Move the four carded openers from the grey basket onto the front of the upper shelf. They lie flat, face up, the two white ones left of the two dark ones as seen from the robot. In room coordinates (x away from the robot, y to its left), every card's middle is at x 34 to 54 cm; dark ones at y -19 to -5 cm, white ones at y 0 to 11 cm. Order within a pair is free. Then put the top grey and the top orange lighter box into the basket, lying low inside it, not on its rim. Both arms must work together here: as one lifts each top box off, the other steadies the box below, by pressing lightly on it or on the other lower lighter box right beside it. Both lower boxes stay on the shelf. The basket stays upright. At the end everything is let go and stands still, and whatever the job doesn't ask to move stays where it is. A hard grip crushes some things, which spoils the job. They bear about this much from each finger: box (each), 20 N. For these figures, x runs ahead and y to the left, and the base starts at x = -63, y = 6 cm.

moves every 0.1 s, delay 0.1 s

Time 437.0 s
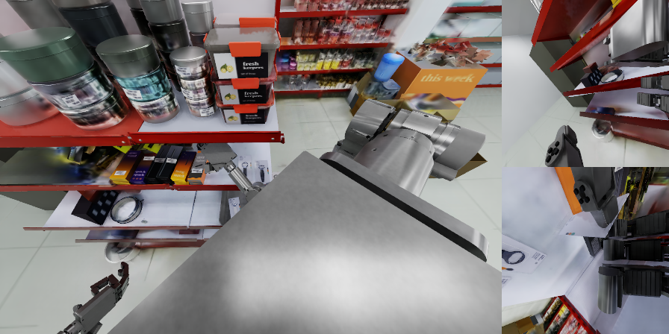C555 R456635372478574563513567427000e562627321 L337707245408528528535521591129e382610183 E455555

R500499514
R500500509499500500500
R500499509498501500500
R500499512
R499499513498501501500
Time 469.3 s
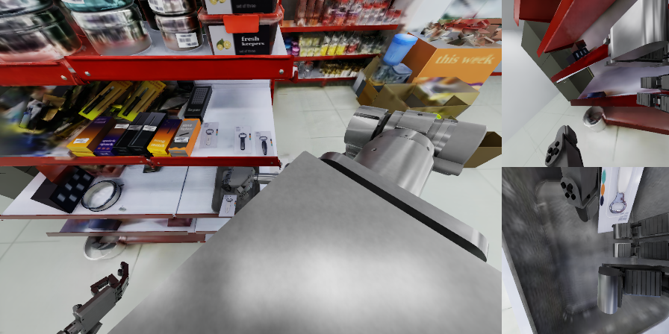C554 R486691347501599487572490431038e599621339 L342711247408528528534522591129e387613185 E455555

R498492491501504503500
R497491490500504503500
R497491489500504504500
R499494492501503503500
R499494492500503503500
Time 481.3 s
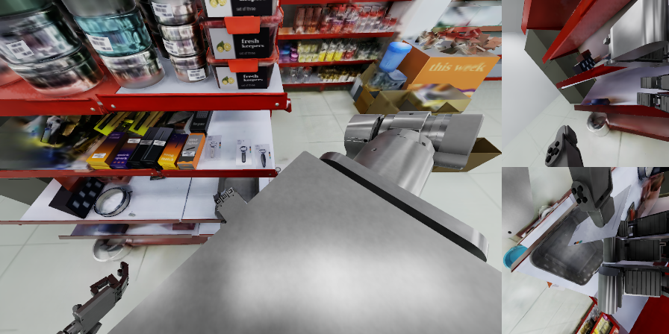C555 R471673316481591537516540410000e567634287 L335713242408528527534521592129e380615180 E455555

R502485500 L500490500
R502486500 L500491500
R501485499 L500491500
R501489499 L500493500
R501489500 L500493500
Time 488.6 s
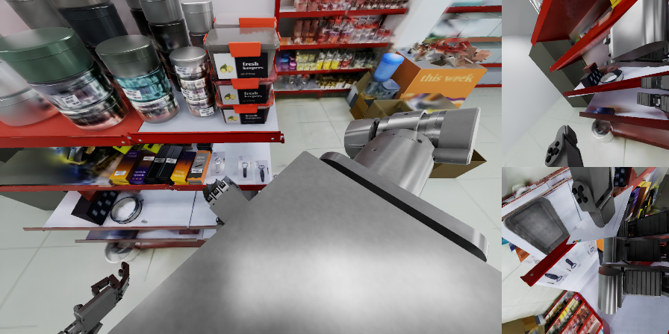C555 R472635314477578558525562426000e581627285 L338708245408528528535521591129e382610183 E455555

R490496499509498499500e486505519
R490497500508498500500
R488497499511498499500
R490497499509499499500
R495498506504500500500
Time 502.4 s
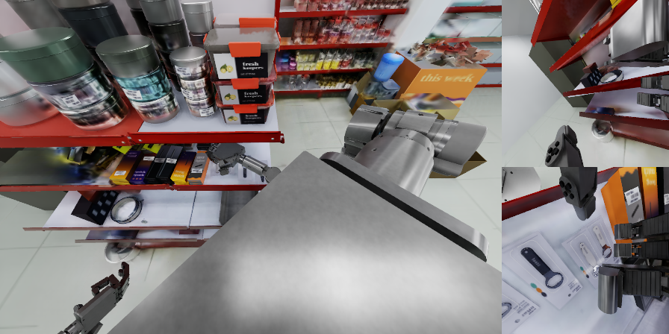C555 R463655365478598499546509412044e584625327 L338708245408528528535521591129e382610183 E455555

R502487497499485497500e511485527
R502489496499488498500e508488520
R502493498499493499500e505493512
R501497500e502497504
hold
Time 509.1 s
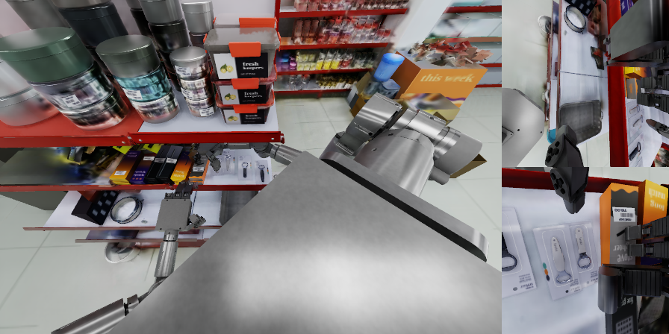C555 R448656368497599486576493435087e561623329 L439658313515596522454487588129e397604210 E455555

R503500502
R503500502
R502500502
R502500502
R502500501
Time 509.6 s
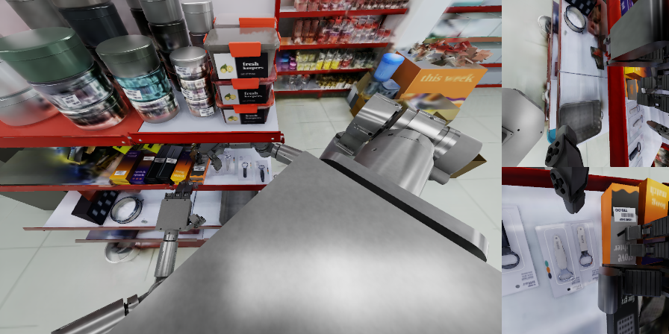C555 R450656369497599486576493435087e562623330 L439658313515596522454487588129e397604210 E455555

R502500501
R502501502
R502501502
R502500501
R503500501
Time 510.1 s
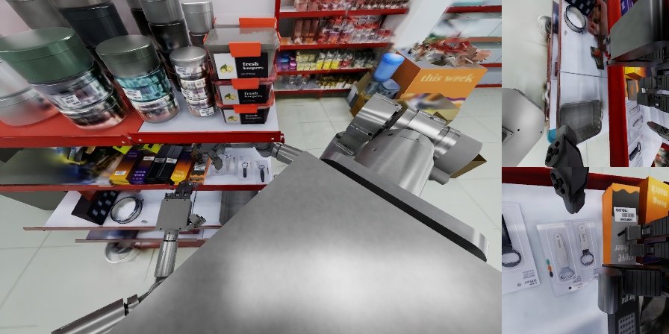C555 R450656370497599486576493435088e562623330 L439658313515596522454487588129e397604210 E455555

R503500502
R502500502
hold
hold
hold
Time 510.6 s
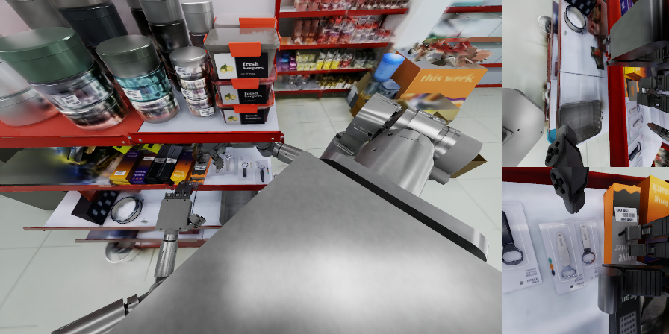C555 R451656371497599486576493435088e563623330 L439658313515596522454487588129e397604210 E455555

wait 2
R502500500
R504500500
R503498500
R500496500
R499495499
R499493499
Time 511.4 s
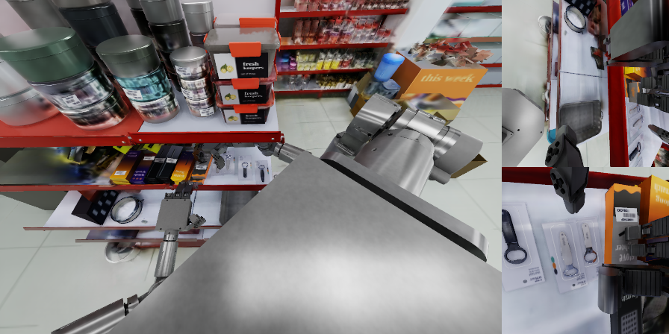C555 R453656371498599487576493435088e564623330 L439658313515596522454487588129e397604210 E455555

R499491499501500503500
R498489499501499506500
R498493498499500504500
R499497498
R500499499
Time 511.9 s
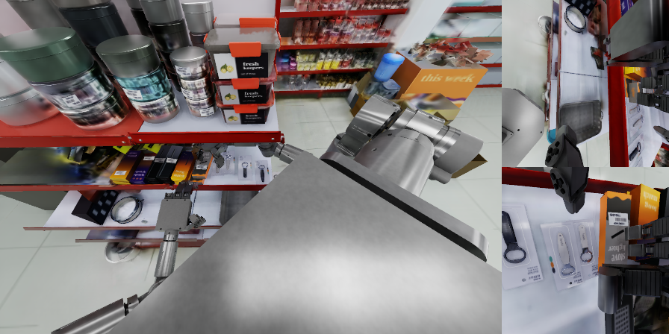C555 R452652370493599488576497436087e564624329 L439658313515596522454487588129e397604210 E455555

hold
hold
R495500504500500501492 L499501504500500500480
R490501507501500502492 L499502508500500500480
R488501506500500502505 L499502509500500500505
R488501506 L499502509e507488515
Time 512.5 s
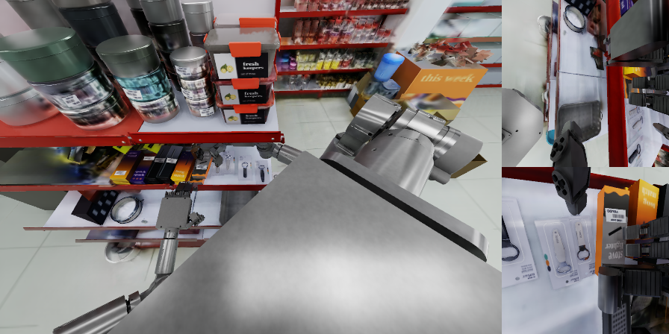C555 R450653372492599489576499436077e562623328 L439659315515596522454487588106e398603211 E455555

R488501507500500501500 L499502509e508487517
R489501507501499502500 L498500510
R490500506 L499501508
R493501503500500502500 L500502509
R497503501 L500502510e510494510
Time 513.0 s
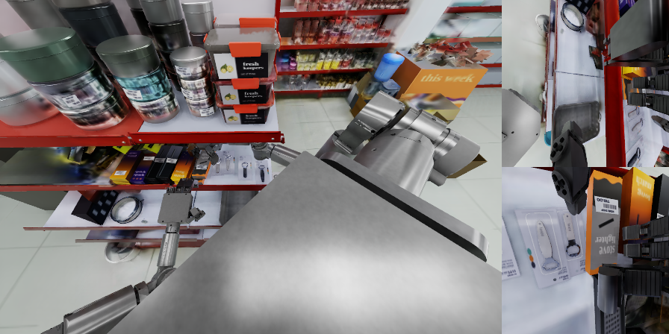C555 R444654376490599491577502436078e555622329 L438660320515596522454487588106e402600216 E455555

R499504499500500501500 L499502509e510493510
R499503499 L499502508
R499502499500500502500 L500502507
R499502500 L500501506
R499502499 L500501506
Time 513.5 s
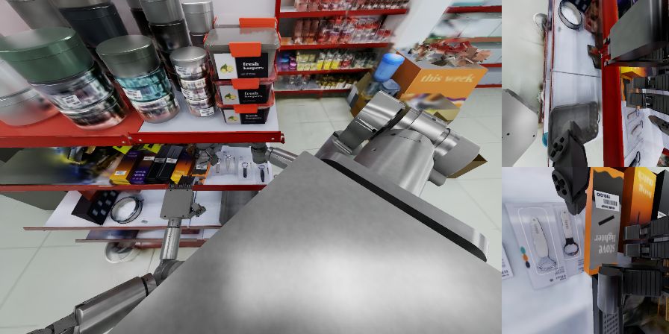C555 R444656376488599492577504436078e552622326 L438662324515596522454487588106e407599220 E455555

R499502500 L500501506
R499502500501500501500 L500501504e506495506
L500502503e506495505
L500503502
L500502502
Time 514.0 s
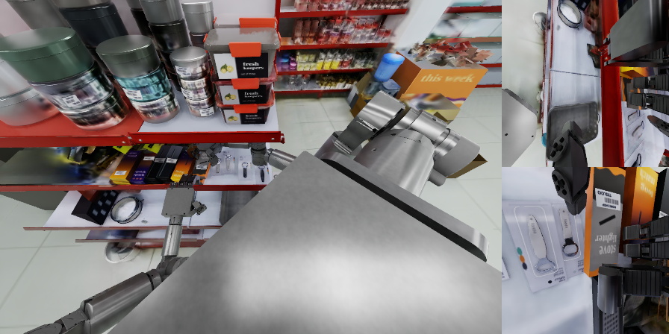C555 R443657376487599493577506436078e551622325 L438663327515596522454487588106e410598221 E455555

L500502502
L500502502
L500502502
L500501502
L501501502
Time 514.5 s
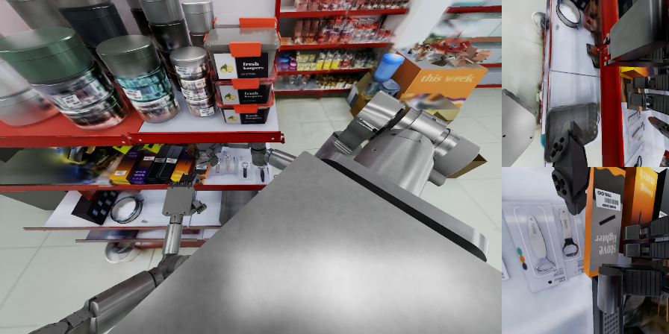C555 R443657376487599493577506436078e551622325 L437664328515596522454487588106e413599222 E455555

L500502501
L500502501
L500501501
L500501502
L500502502
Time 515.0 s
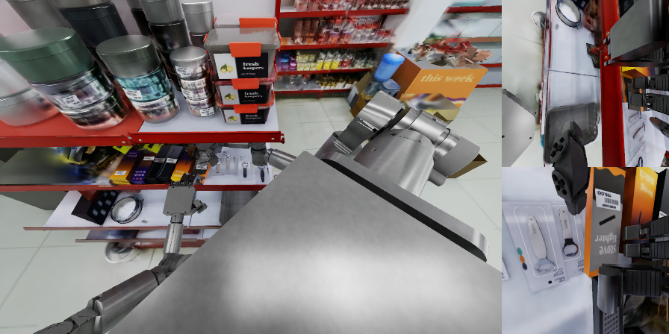C555 R443657376486599493577506436078e551622325 L437665329515596522454487588106e414599222 E455555

L501502501
L500501501
L500501501
hold
hold
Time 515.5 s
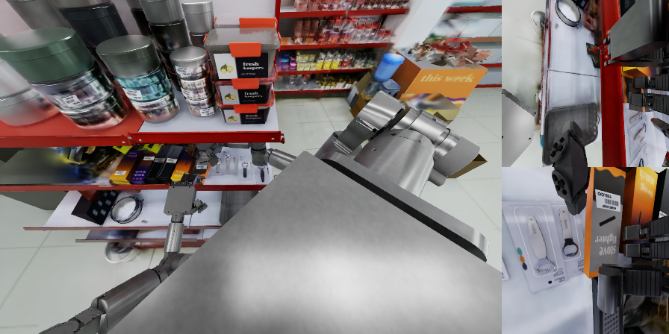C555 R443657376486599493577506436078e551622325 L438665329515596522454487588106e416600222 E455555

hold
hold
R500501500 L500501501
R500503500 L500503501
R500503500 L500504501
R500503500 L499503501
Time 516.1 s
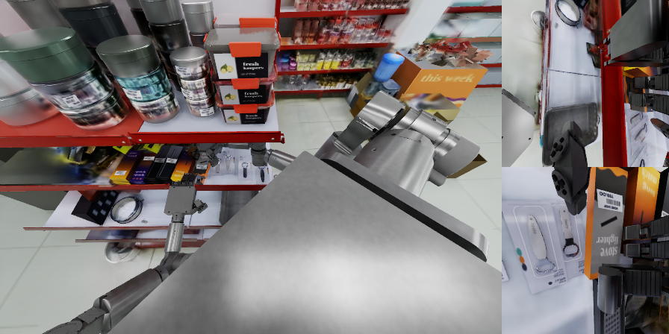C555 R443658376487599493577506436078e551622324 L437666330515596523454487588106e418600222 E455555

R500503500 L500502501
R500503500 L500502501
R500502500 L500502501
hold
R500502500 L500501500
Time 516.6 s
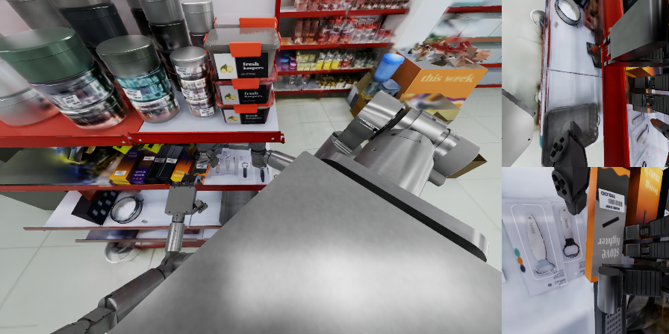C555 R443659376486599492577506436078e550622324 L437668330515596523454487588106e421601222 E455555

R500502500 L500502500
R500502500
R500502500 L500501500
R500502499 L500501500
R500502500 L500502500
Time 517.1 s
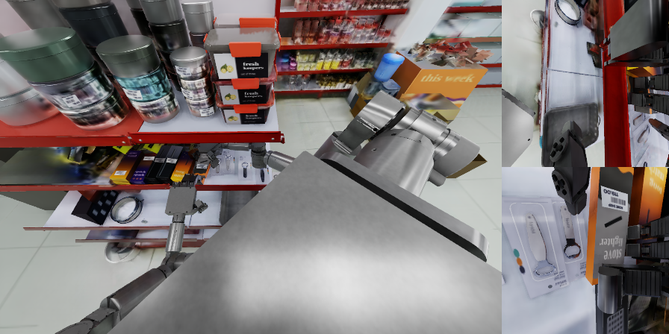C555 R444660376487599492577506436079e550622324 L437668330515596523454487588106e422601222 E455555

R500502500
R500502500 L500501500
R500502500 L500501500
hold
hold
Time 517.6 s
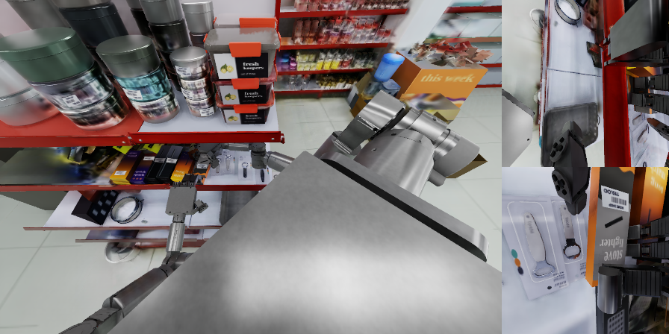C555 R443661376486599492577506436079e549622323 L437668330515596523454486588106e423602222 E455555

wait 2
R500500501 L500499500
R501500502500501500500 L500497500
R501500502 L500496500
R501500502 L500497500
R501500502 L500499501
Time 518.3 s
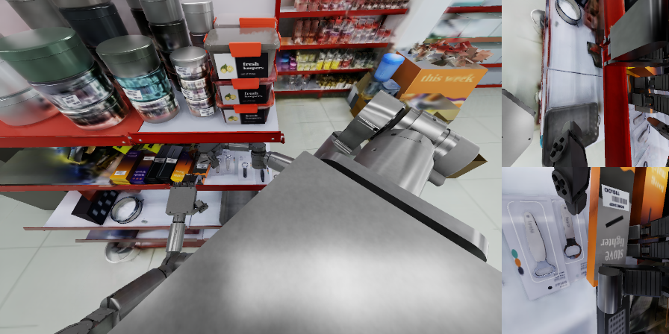C555 R444661376486599492576506436079e549622323 L438668330515596522454487588107e422601222 E455555

R501500502500501500500 L500499502
L500499502
L501499503
R500500501 L500499503
R501500502 L501499502
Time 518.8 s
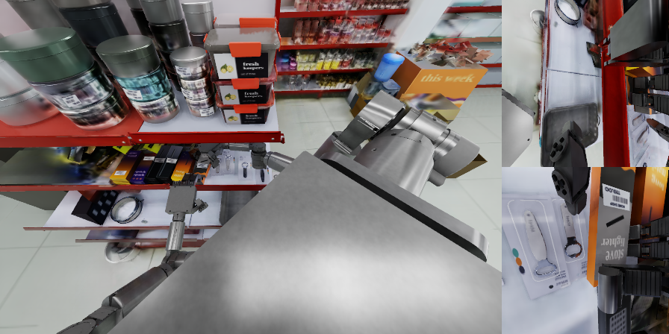C555 R444661377486599492576506435079e549622323 L437668331515596522454487588107e424601222 E455555

L501498502
R500499501500501500500 L500499501
R501499502 L500501500
R501500503500501500500 L500502500
hold
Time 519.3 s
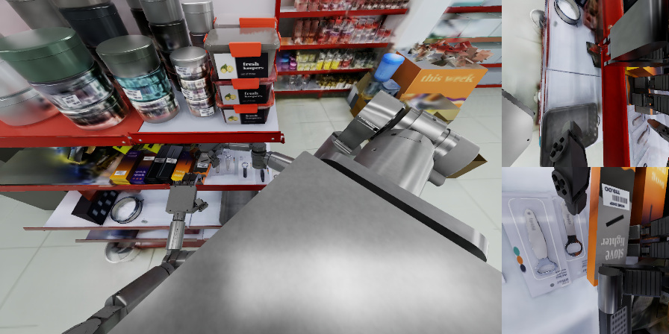C555 R444661378486599493575506434079e549622323 L437668332515596522454487588107e426601223 E455555

L501501500
L500501500
hold
hold
hold
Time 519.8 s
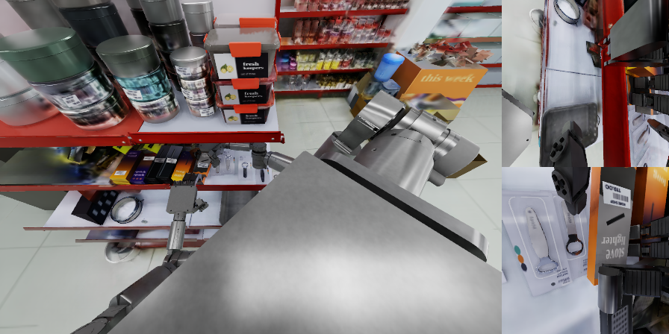C555 R445662378486599493575506434079e549622323 L438669332515596523454487588107e429601223 E455555

hold
R499499500500501500493
R499499501500501500493
R498499501500500500487
R498500500500500500487
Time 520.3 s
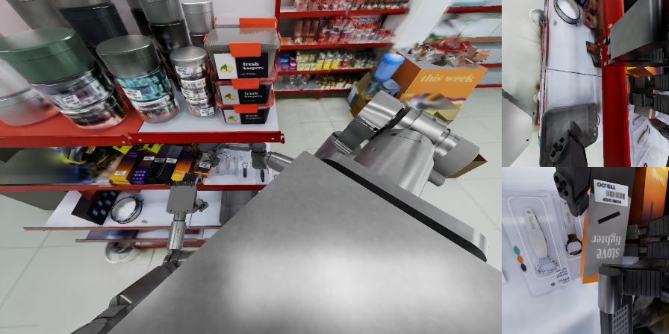C555 R444662378486599493574505433065e549622323 L438669332515596523454487588107e429601223 E455555

R498499501500500500487
R498499501500500500487
R498500501500500500487
R498500500500500500493
R498499500500501500493
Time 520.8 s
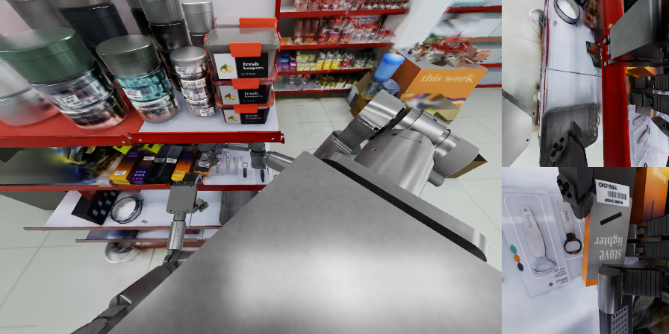C555 R443662379487599493575505434058e548621323 L438669332515596523454487588107e429601223 E455555

R499499500500501500493
hold
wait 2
R500494503
R501489505
R501492504
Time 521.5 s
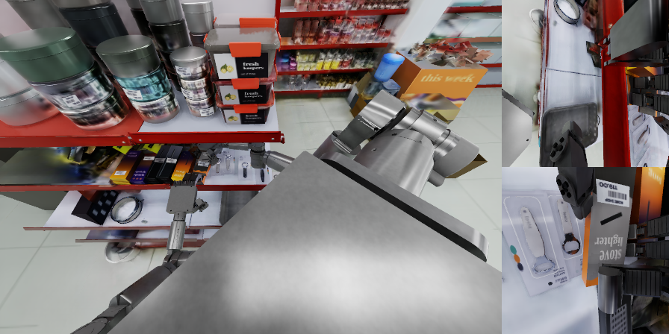C555 R443660379486599492574505433058e549621324 L438669332515596523454487588107e429601223 E455555

R502492504
R505489505500500499490
R506489506
R506489507
R505491505500500499490
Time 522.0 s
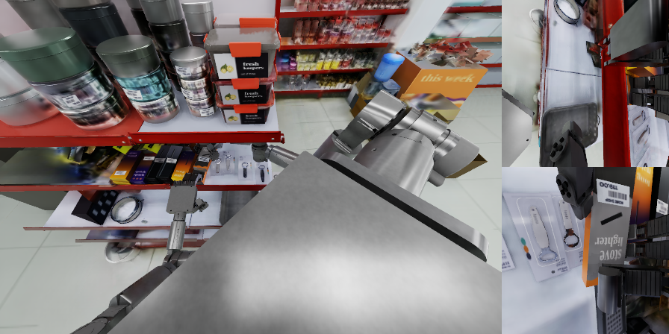C555 R445654382487599492574505433058e552621327 L438669332515596523454487588107e429601223 E455555

R503496502
R501499501
hold
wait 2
R503499502501501500490e504501500
R511498505502503501490e513504497
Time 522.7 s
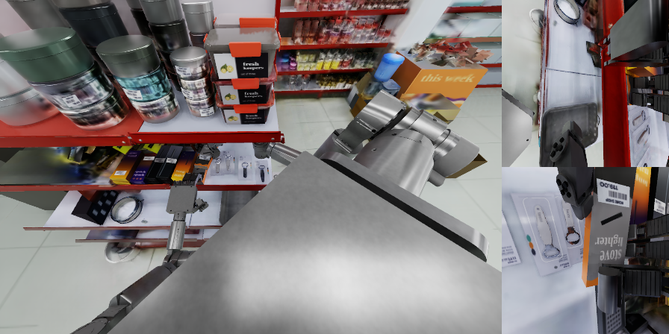C555 R446653383488599493574504433058e555622329 L438669332515596523454487588107e429601223 E455555

R522497507503505503490e524508493
R531497507503507504490e535510489
R538497503502509503490e542509486
R542497496501508503490e547507484
R543499489499507502490e549503483
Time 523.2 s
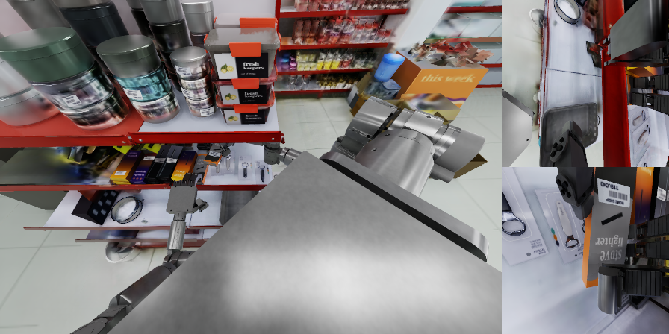C555 R461650386482598501565513425057e570625324 L438669332515596523454487588107e429601223 E455555

R540501481496506500490e547499484
R536503477495504499490e543496486
R531504477494502499490e537494488
R523504479493501499490e528494491
R514503487496501499490e516496495
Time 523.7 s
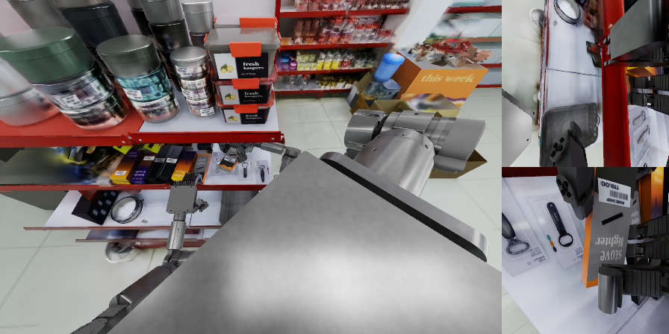C555 R480651376482598495559507419057e592625317 L438669332515596523454487588107e429601223 E455555

R505501495e506498497
hold
hold
hold
hold
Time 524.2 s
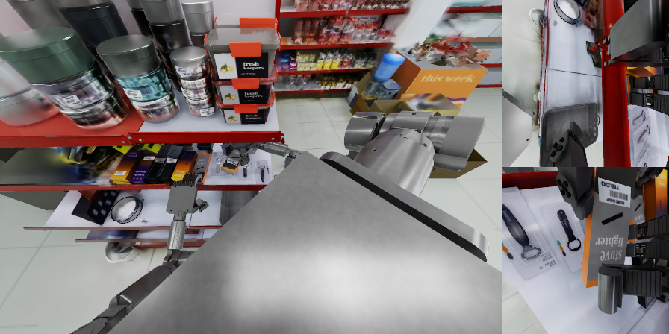C555 R483652373482598493558505419057e596624314 L438669332515596523454487588107e429601223 E455555

R500501494500499500490e501500496
R499504477500497502490e501502481
R499506457500495503490e501503461
R500506440500494504490e501501446
R503506431502493504490e500495434
R505503426500494504490e497488428
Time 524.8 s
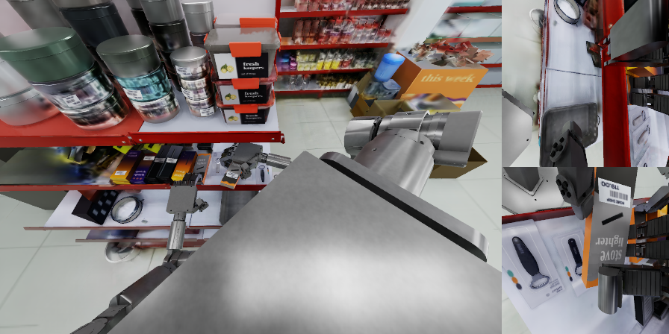C555 R483654352479597493565509424057e596623297 L438669332515596523454487588107e429601223 E455555

R507500428500494502490e494481427
R509499433500494501490e491474432
R509500442501496499490e489471440
R508500453500497498490e488472452
R507500467500497497490e489477466
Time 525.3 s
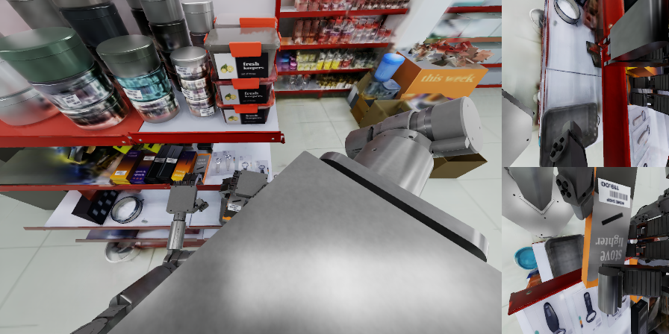C555 R486655317477597491572510432057e593613263 L438669332515596523454487588107e429601223 E455555

R504500481e493486481
R502500493e498494493
hold
hold
hold
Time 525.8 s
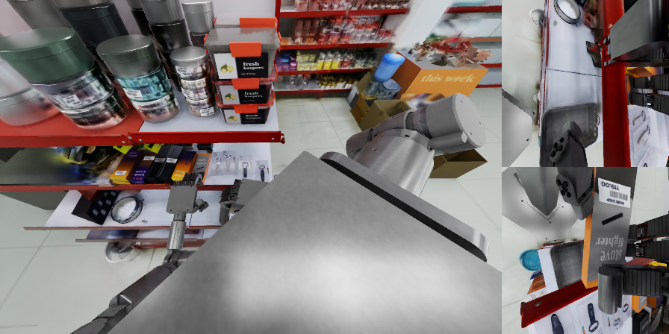C555 R488655309480598490574509433057e590607254 L438669332515596523454487588107e429601223 E455555

hold
R499502499e500501502
R498508496498499498490e501503504
R498516491495498495490e502505507
R498523488494498492490e503507509
R498529486493499491490e504508512
R498533485493499489490e505510515
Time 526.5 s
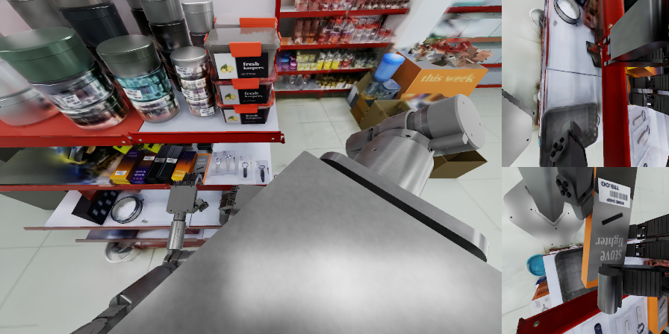C555 R487663305488598482575497434057e591610257 L438669332515596523454487588107e429601223 E455555

R500537485493499488490e504512518
R503539489496501487490e505512520
R504539491497503487490e505513522
R505537496499503488490e504513524
R505535501500504490490e503513526
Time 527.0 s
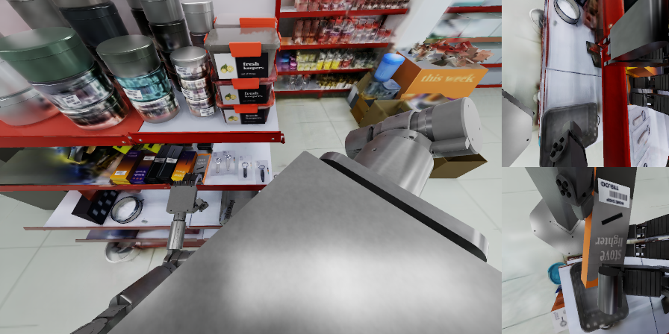C555 R488683298510595470570472434057e593616268 L438669332515596523454487588107e429601223 E455555

R504531507504505492490e504512528
R503525511506506495490e504511529
R501521515509505498490e505511533
R498515515506506502490e502509531
R496509518509504505490e501507529
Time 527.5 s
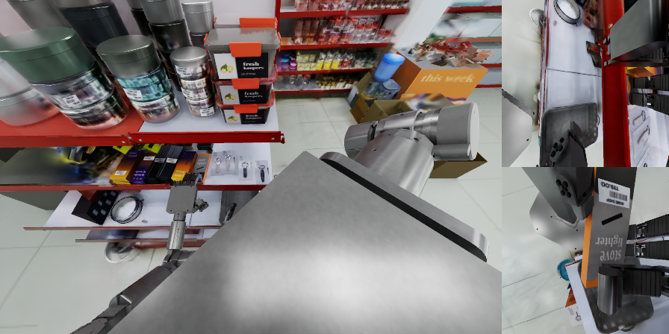C555 R489697302515596475559471425057e595623283 L438669332515596523454487588107e429601223 E455555

R495503516509502508490e501506528
R494498513508500510490e501504527
R493495510508498510490e499504526
R493493506507497511490e499503524
R494492502504496511490e499501520
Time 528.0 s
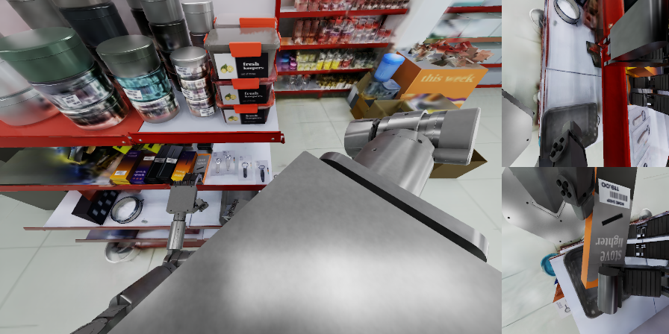C555 R485697309497599488561492421056e595626297 L438669332515596523454487588107e429601223 E455555

R496492500503495509490e499501517
R497493499503496507490e499500514
R498494499502497506490e499500510
R500496499501498504490e500500506
Re500500502
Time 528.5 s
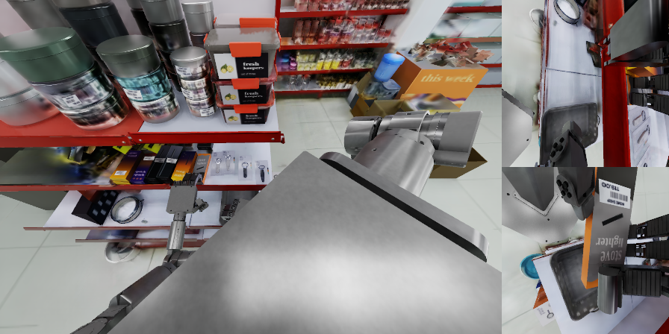C555 R483694308483598491566504425056e595626305 L438669332515596523454487588107e429601223 E455555

hold
hold
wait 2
R498505502
R497511503499500499490
R496512504498499500490
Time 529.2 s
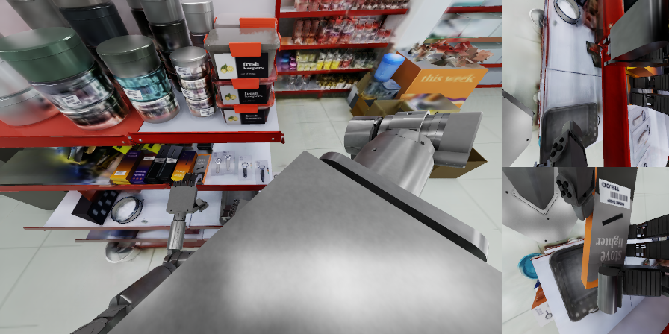C555 R483696308483598491567505426056e593626307 L438669332515596523454487588107e429601223 E455555

R496512504e485503521
R497512505e484502521
R497512505499500500490
R497506503
R497507503499500500490
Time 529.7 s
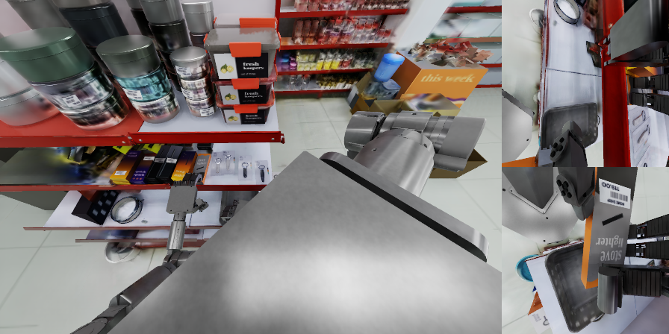C555 R482702310483598489568503426056e586628313 L438669332515596523454487588107e429601223 E455555

R497511504e484501514
R497512504499499499490e482500515
R497511506
R497512505
R496512504499500500490
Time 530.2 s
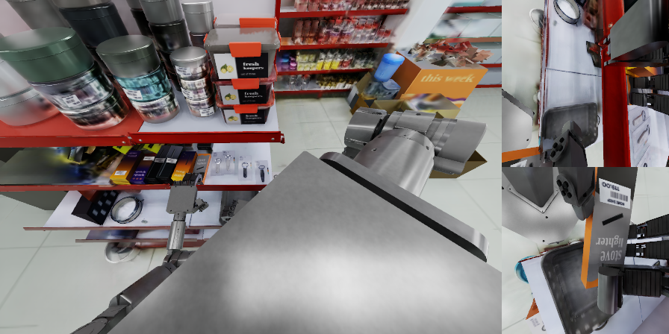C555 R480708312484598486568501427056e579628317 L438669332515596523454487588107e429601223 E455555

R497507502
R497507503499499501490
R497510503
R496511505
R496512504499500500490
